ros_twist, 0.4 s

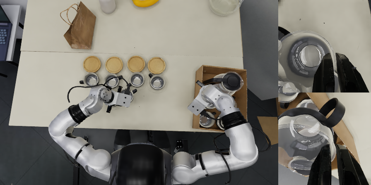R 277 -258 166, 18 -20 -96, 62 78 -5, 4. L 233 85 110, -10 -44 -89, -98 21 0, 4. Camera 142 1 896, 18 2 -98, 3 -100 -1

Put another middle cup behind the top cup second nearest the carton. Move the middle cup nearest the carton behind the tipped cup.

right_twist: {linear: {x: 0.027, y: 0.138, z: -0.007}, angular: {x: 0.00, y: 0.01, z: 0.06}}
right_gripper: {position: 0.000}
left_twist: {linear: {x: 0.002, y: 0.146, z: 0.010}, angular: {x: 0.00, y: 0.00, z: 0.12}}
left_gripper: {position: 0.000}
